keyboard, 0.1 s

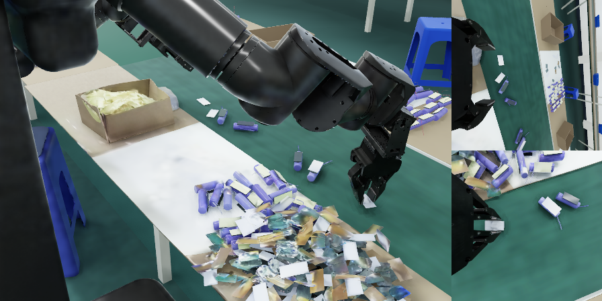R 295 631 881, -4 99 13, 97 0 25, 23. L -97 504 1317, 64 73 24, 35 0 -94, 105. Camera 655, 0 51 86, 100 0 0

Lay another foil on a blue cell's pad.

R> a10 r1 w13 e2 x7
